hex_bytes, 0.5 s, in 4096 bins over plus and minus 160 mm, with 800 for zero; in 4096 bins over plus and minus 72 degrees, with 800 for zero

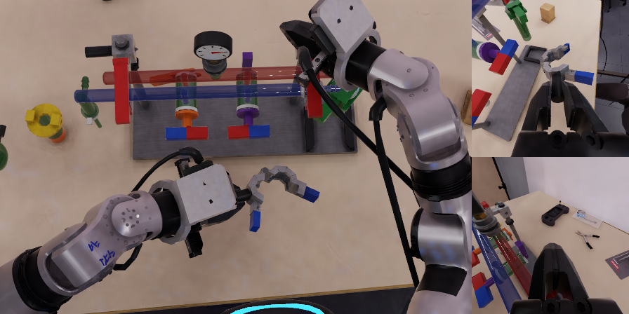R 62 677 356, -71 39 59, 65 1 76, 0. L -2 755 170, 72 62 31, 32 10 -94, 15. Camera 927, 0 96 28, 100 0 0

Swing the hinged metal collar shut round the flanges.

7EE809803800800800FFF8348B36BF84D8597FCFFF
